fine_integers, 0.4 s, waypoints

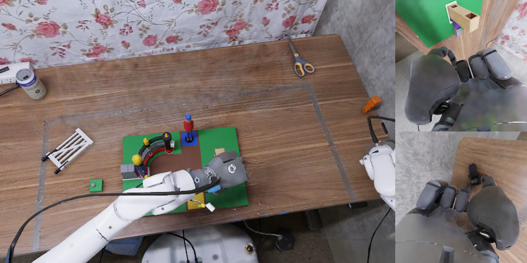R 369 -638 15, -49 -48 -73, -78 62 12, 32, tips -69 -144 225, -66 -187 228, -24 -140 128, -9 -151 127, 10 -155 115. L 375 -108 153, 25 -3 -97, 52 -84 16, 0, tips -58 169 200, -59 175 202, -31 151 116, -11 156 108, 6 158 101. Camera 112 38 1037, 45 -8 -89, -17 -98 0
36867,-63793,1517,10988,-21365,2775,3241,-6886,-14365,22523,-6552,-18693,22792,-2377,-14006,12762,-890,-15123,12686,1004,-15475,11525,37474,-10755,15293,28950,8507,3581,0,-5770,16907,20034,-5923,17451,20212,-3053,15118,11552,-1073,15588,10822,593,15821,10118

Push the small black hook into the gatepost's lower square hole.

36561,-63916,1108,10890,-21338,2693,0,-6439,-15160,22313,-6278,-17935,22607,-2378,-14008,12759,-891,-15124,12686,1004,-15476,11525,37501,-10747,15294,28954,8505,3568,0,-5771,16907,20035,-5894,17378,20175,-3054,15119,11551,-1076,15592,10813,591,15826,10111
